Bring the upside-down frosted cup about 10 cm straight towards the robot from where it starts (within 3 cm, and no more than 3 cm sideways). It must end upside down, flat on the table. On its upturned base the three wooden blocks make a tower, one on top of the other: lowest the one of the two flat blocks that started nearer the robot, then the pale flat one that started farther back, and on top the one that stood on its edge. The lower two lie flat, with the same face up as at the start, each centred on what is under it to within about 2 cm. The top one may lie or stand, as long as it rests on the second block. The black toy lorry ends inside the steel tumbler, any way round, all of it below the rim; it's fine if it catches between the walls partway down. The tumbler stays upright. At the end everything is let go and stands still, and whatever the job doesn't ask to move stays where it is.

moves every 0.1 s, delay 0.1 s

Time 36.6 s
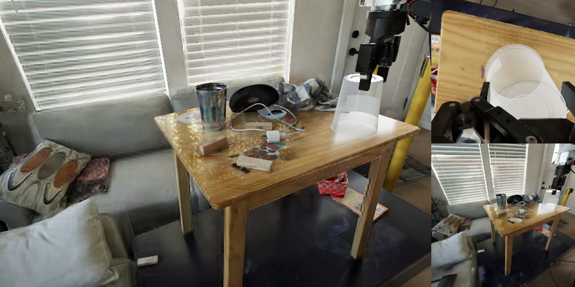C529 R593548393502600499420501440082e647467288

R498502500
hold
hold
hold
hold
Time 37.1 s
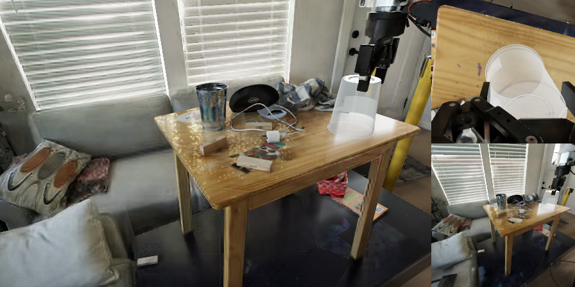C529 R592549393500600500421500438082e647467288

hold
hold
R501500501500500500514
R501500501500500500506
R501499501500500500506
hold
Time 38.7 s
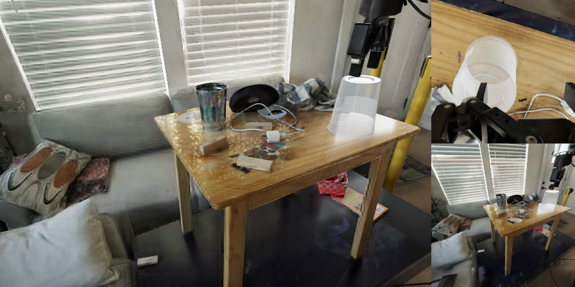C529 R582538387498600503424500435087e648468284

R454506482497492498500
R453508483498492498500
R452509485498492499500
R451510485498492499500
R450511484498492499500
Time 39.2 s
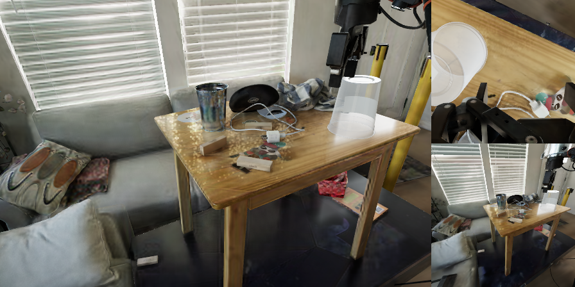C529 R565541379499600501433500425087e646466289

R450512484499492499500
R450513484499492499500
R450514484499492499500
R450515484499492499500
R450515484499492498500
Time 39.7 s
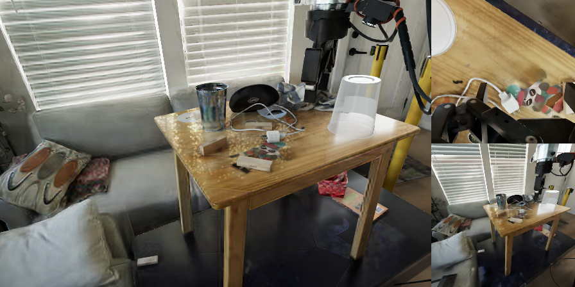C529 R550546373499600501444500417087e641465295

R451516484499492498500
R451517485499492498500
R452518486500492498500
R453519487500491498500
R465514491500494498500
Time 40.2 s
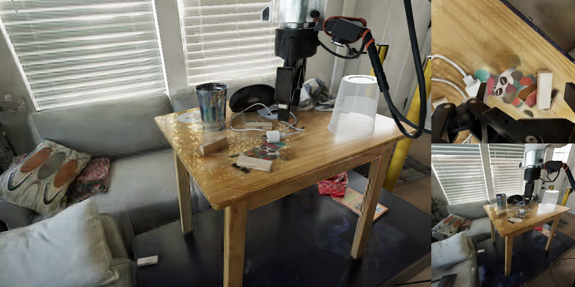C529 R534552366498600500454499411087e635464303

R468514492501497498500
R470513494
R471513493
R476510494
R479511495
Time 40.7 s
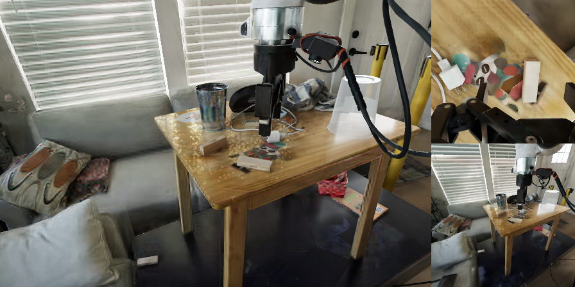C529 R525558363498600499459499409087e629464309

R482510496
R484510496
R485510496
R486509496
R486509496
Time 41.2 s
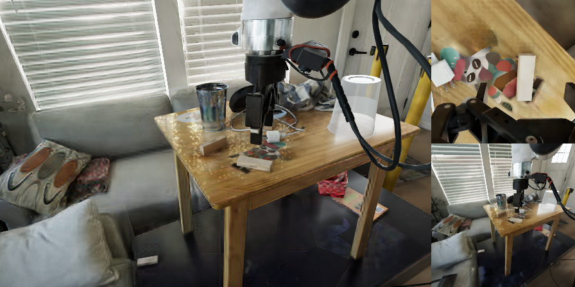C529 R521561362498600499459498409087e627464312

R486508496
R487508497
R489505497
R490503498
R492502498
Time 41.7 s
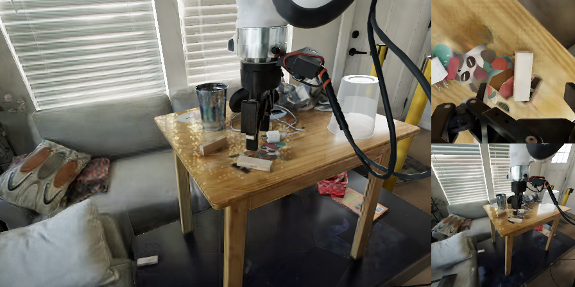C529 R519563362498600499459498409087e625465314

R492501498
R493501498
R493501498
R493501498
R496501499
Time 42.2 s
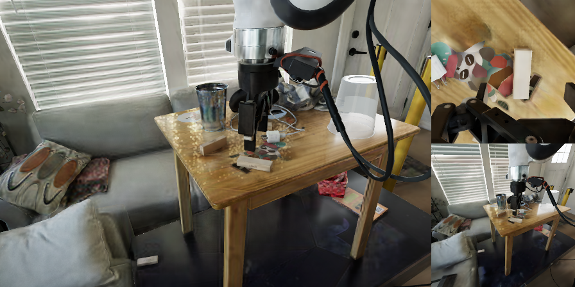C529 R518564361499600500458499409087e624465315

R498501500
hold
hold
R503499500
R503499500
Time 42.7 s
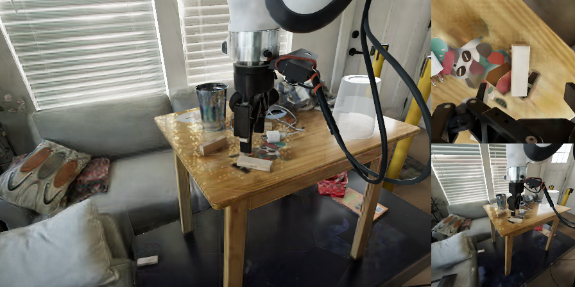C529 R516564361499600500458500409087e623465316

R503499500
R503499500
R503499500
R502499500
R502498500
R501498500
R501499500
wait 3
R502509500500500500460
R502516500500500500460
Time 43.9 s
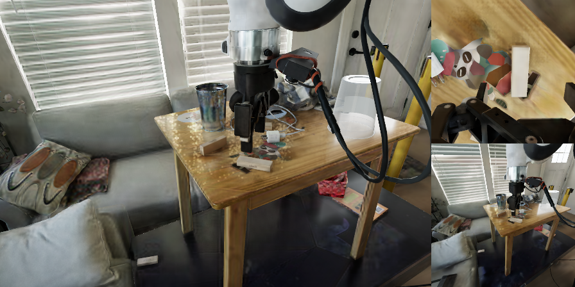C529 R517564361500600500458500409086e623465316

R502522500500500500461
R500521501500500500471
R497521502500500501481
R495520502500500502491
R494519502
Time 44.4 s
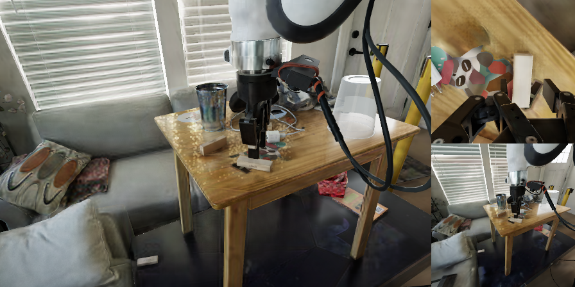C529 R518568361502600500458500409045e623465317

R495519502
R495518502
R495518501
R495517501
R495514501
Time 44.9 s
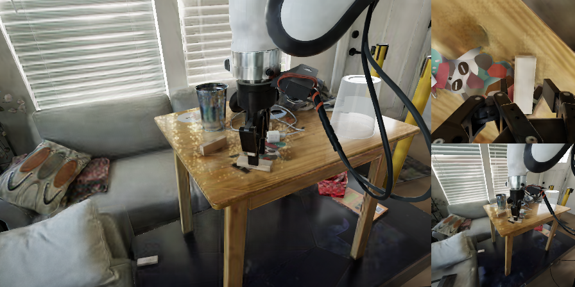C529 R518572361502600499458500409045e622466318

R495511501
R495508501
R495507501
R496506500
R497505500
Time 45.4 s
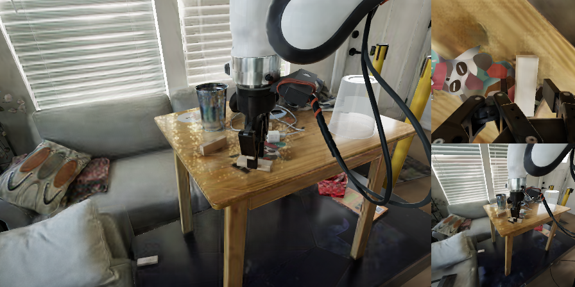C529 R518574361500600500458500409045e621466319

R498503500
hold
hold
hold
hold
R500499500500500500460
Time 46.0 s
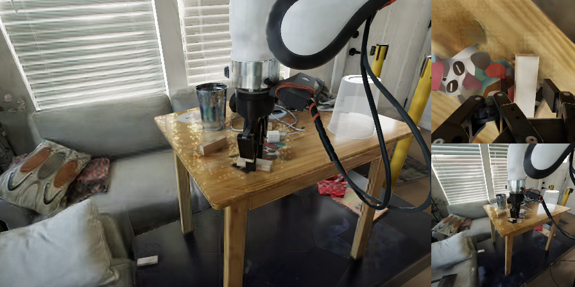C529 R517576361500600500458500409045e621466319

R500498500500500500460
R500498500500500500460
R500498500500500500467
R500492500500500500477
R500486500500500500477
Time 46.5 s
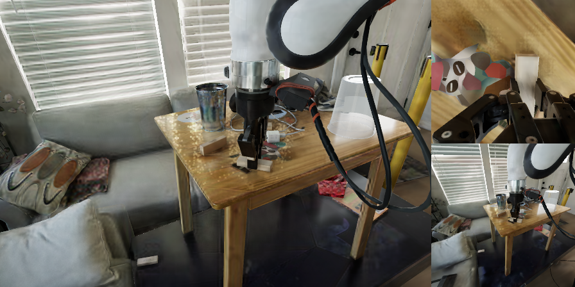C529 R517576361500600500458500409023e621466319

R509476504500500500477
R518467508
R528463511
R534461512
R538463512
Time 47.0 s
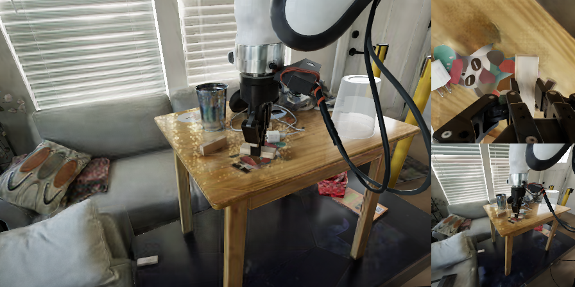C529 R520568365499600502457501410023e624465316

R541467512
R543471512497498499490
R544473512497498499490
R544474511497498500490
R544475511
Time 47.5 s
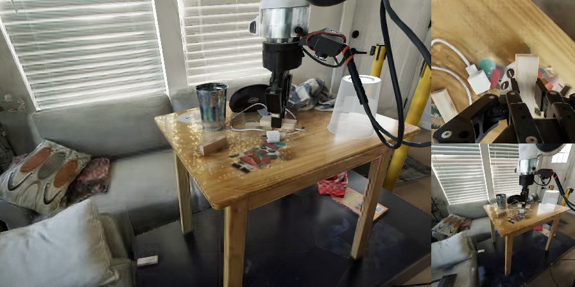C529 R533556373500600502457502410023e632464309

R544476511
R544476511
R543477510
R542478510498498500490
R542479510497498500490
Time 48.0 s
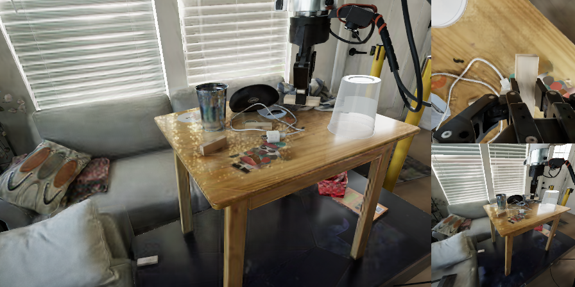C529 R546548380500600502456502410023e638464303

R542480511497498500490
R543480512498498500490
R543481513
R543482514
R544483514498497499490
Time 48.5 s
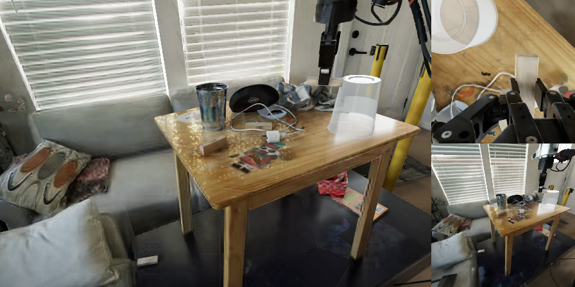C529 R562539387500600501456501410023e643464299

R545485515498497499490
R545486516499497499490
R544489517
R541492515
R533495510498497499490
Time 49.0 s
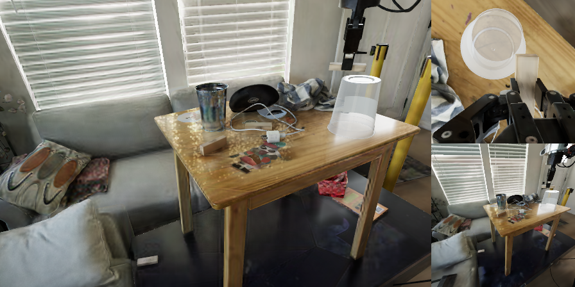C529 R577534395499600501456501410023e647465296

R526503506498497499490
R520509503498497499490
R516512501499497499490
R514513501
R512511502
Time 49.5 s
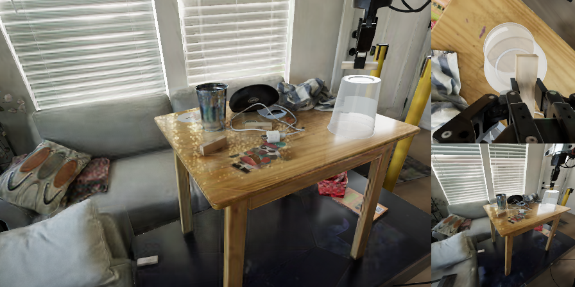C529 R585535398500600500456500410023e648465296

R509508502
R506508501
R505508500
R504509500
R504510500
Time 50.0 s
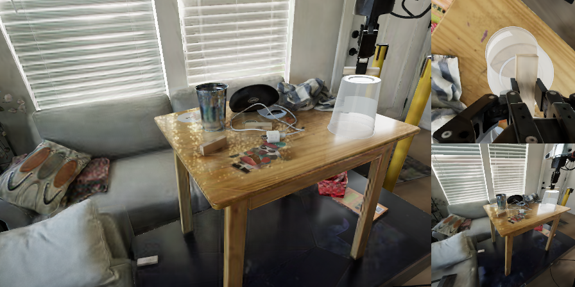C529 R587539399500600499456499410023e648465296

R504508500
R504505500
R504502500
R503501500
R503500500
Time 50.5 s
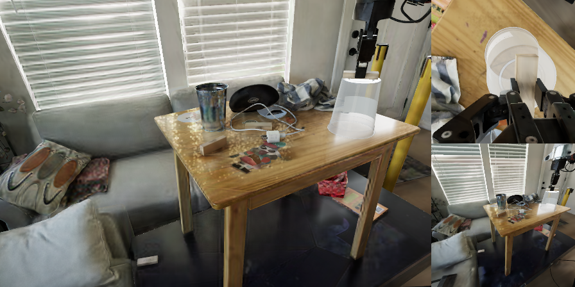C529 R587541398500600499456499410023e648465296

R503500500
R502500499
hold
hold
R498500499
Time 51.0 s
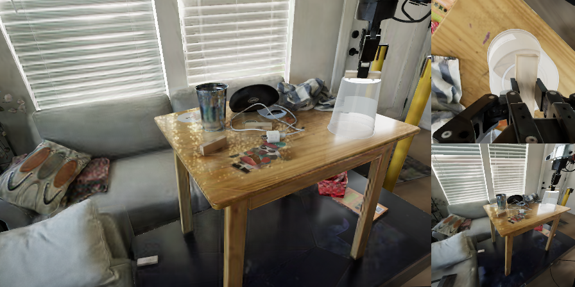C529 R588541399500600500458500409023e648465295

hold
hold
hold
hold
R499500500499501500524
R499500500499501500524
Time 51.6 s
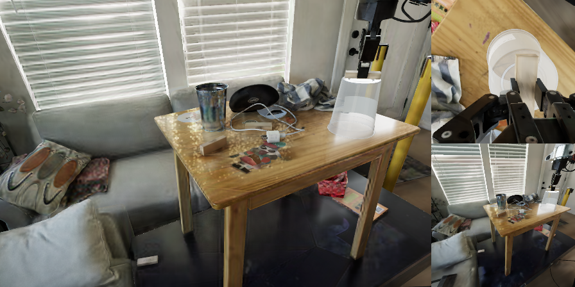C529 R588541398500600501458501409023e648465294

R498500500499501500524
R498500500499501500515
R498493500499501500507
R499486500
R491476502
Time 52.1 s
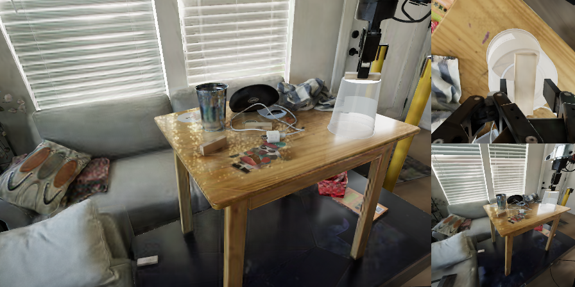C529 R588540399500600501458500409046e648465295

R484469502
R472475504499499499500
R463485505498497499500
R457498507497495498500
R454507508497494498500
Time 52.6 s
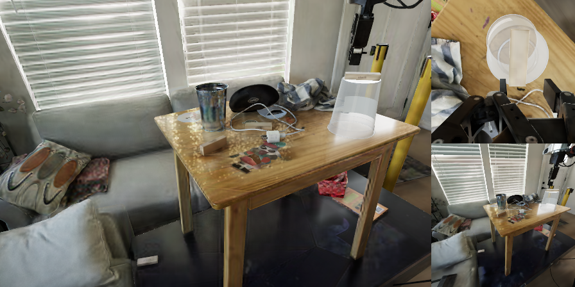C529 R581533400499600503461502408047e646465297

R454512509497494498500
R453513510498495499500
R453514511499495499500
R453515511499495500500
R454516511499494500500
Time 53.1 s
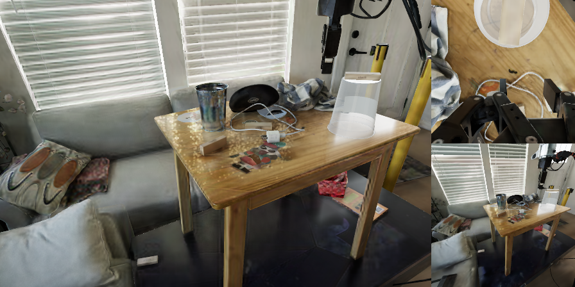C529 R565538402500600500469500405047e639463307

R454517511499494500500
R455519511500494499500
R455519511500494499500
R456521511500494499500
R457521512501494499500
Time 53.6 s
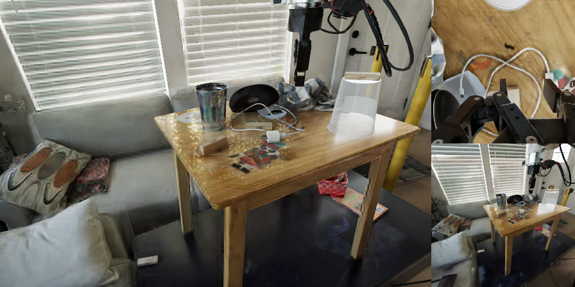C529 R550545404499600499477499403047e632464317

R458523513501493498500
R459523513501493498500
R470516511502495498500
R473516511502496498500
R477515511502498498500
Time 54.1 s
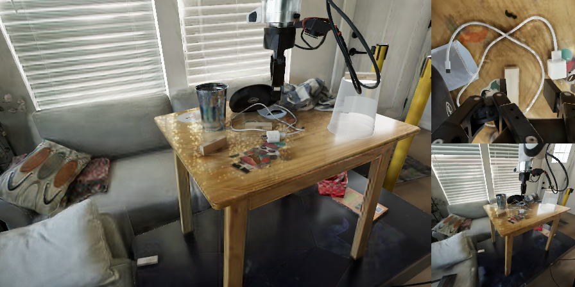C529 R537554406498600498483498401047e624467326

R477514510502499498500
R482511508502499498500
R484511507502500498500
R487510506503500498500
R489509506503500498500
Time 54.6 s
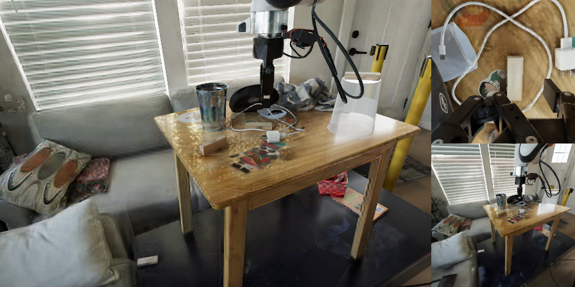C529 R531559408498600497485497401047e620469331

R490509505503500498500
R490508505503501498500
R490508505503501498500
R490508505503500498500
R491507504502500498500
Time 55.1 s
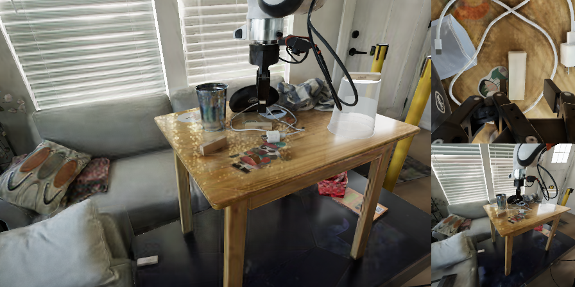C529 R529563409498600498485498401047e618470333

R493505504502500498500
R494502504502500498500
R495500504503500498500
R495499504503500498500
R496499503503500498500
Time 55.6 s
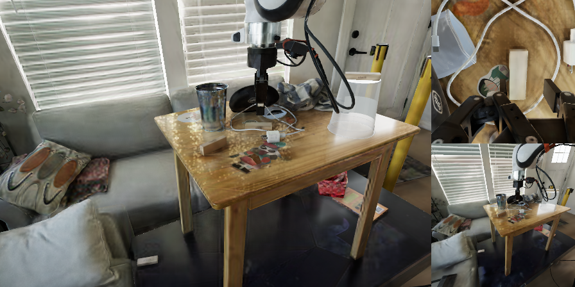C529 R528564409498600497485497401047e618470334

R496500502
R498501502
R500501502
R501501502
R502500502
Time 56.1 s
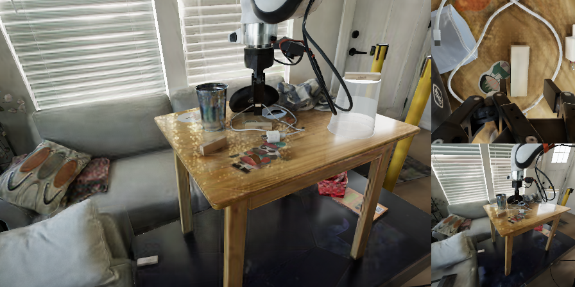C529 R527564409500600500486500401047e617471334

hold
hold
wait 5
R501509499
R501516498500499500500
R501521498
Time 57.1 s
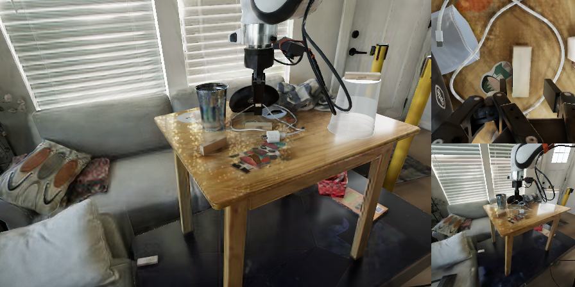C529 R527565410500600500485500401047e616471335

R501521499
R502520499
R502517499
R502514499
R502513499
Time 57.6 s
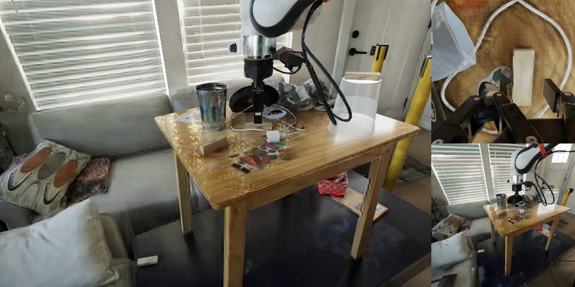C529 R527571410500600499486499401047e615472336

R501513499
R501513499
R501512499
R502509500
R502506500
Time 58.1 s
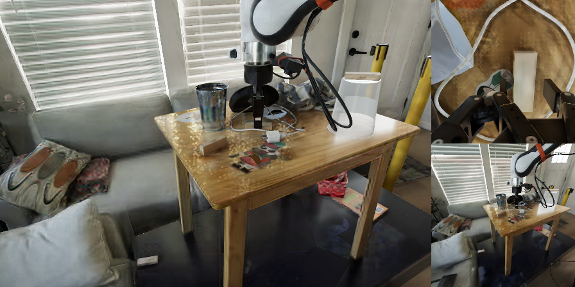C529 R527574410500600499486499401047e615472337

R502504500
R502503499
R502503499
R502503499
R502501499
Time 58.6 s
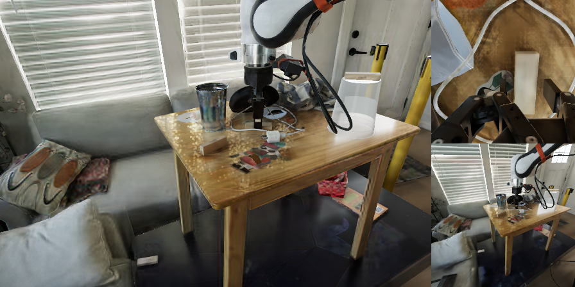C529 R527575410500600500486500401047e614472337

R502500499
R501498499
R501498499
R501497499
R501498499
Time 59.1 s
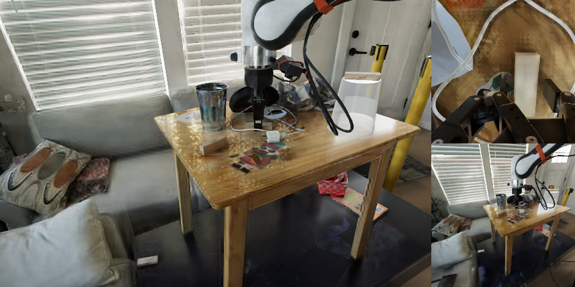C529 R527576410500600500486500401047e614472337

R501498499
hold
hold
hold
hold
R500501500499499499460
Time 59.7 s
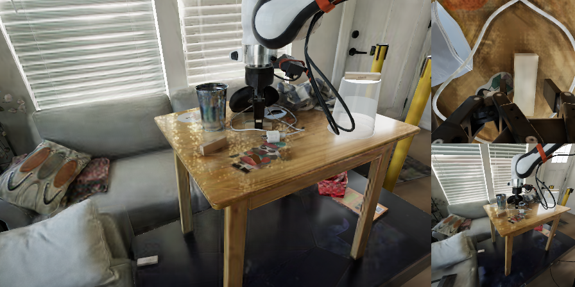C529 R527575410500600500486500401047e615472336

R500500500499499499460
R500500500499499499460
R500500500499499499466
R500494500499499499475
R500488500499499499476
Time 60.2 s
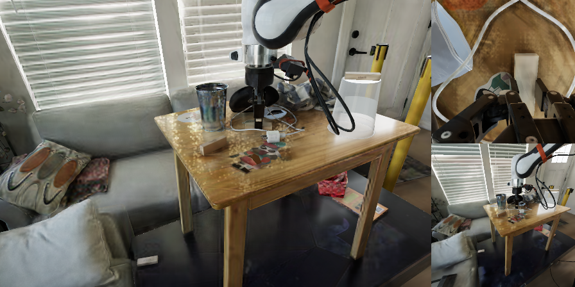C529 R527575409500600500486500401024e615472336

R504475500500499500476
R509463499
R517457497
R523454496
R527456494
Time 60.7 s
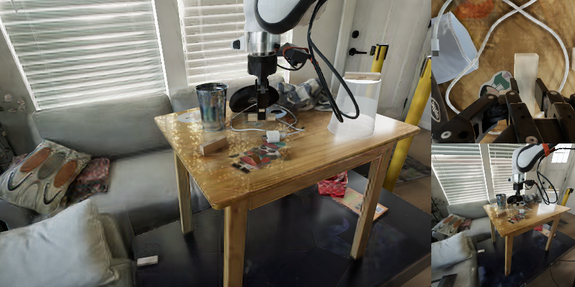C529 R530567410501600501487501401024e618470333

R529460492
R532464490
R534467489497501502490
R536469488497501502490
R536470488
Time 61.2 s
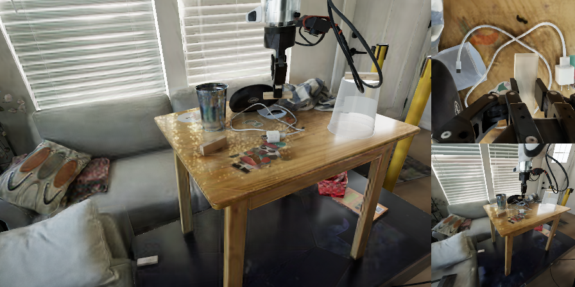C529 R541552409502600502487502401024e625466325

R537471487
R537471487
R537472487
R537473487
R538474487
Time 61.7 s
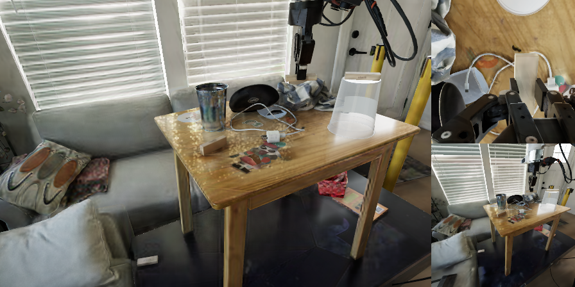C529 R555540406502600501486501401024e633464316

R538476487
R539478487
R539479487
R540482487
R541484487
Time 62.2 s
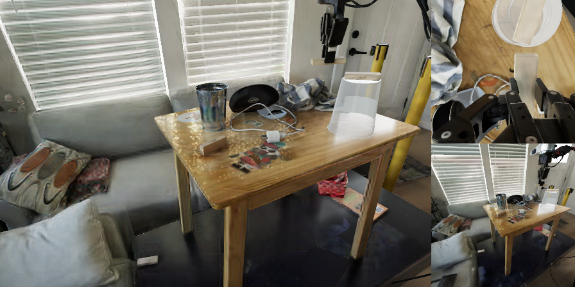C529 R570531403502600501486501401024e641463307

R541491487
R539497487
R530501489
R521510491
R513515494
